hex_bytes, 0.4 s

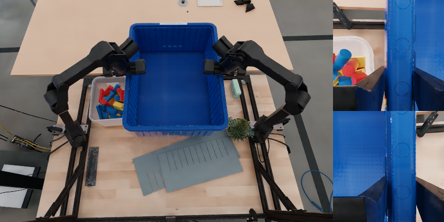R 241 769 553, -12 93 35, 99 13 0, 21. L -177 771 555, 11 93 36, 99 -12 1, 21. Camera 1022, 0 91 42, 100 0 0

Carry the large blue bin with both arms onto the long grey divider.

4E880E6AE800800800FFF4E080D6A5800800800FFF
